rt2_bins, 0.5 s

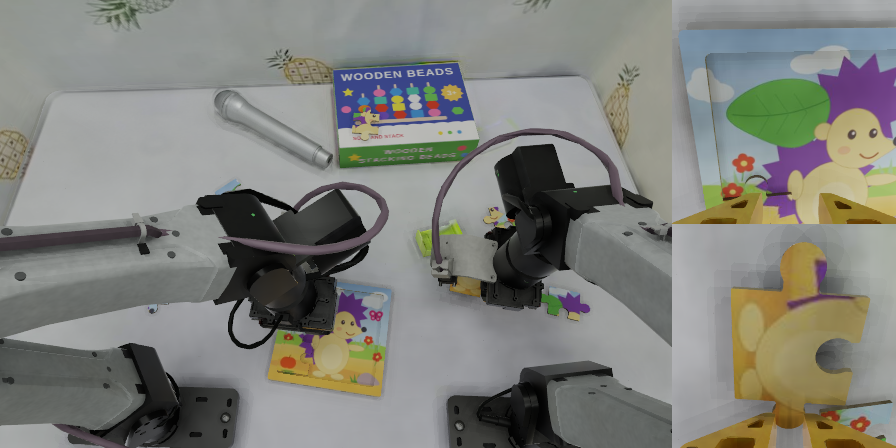R 182 -203 35, 16 3 -99, 98 -12 16, 10. L 124 46 51, 9 -14 -99, -12 -99 13, 23. Camera -77 -8 635, 50 3 -87, 4 -100 -2

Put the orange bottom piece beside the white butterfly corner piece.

0 116 126 109 123 159 128 245 119 140 100 160 148 129 190
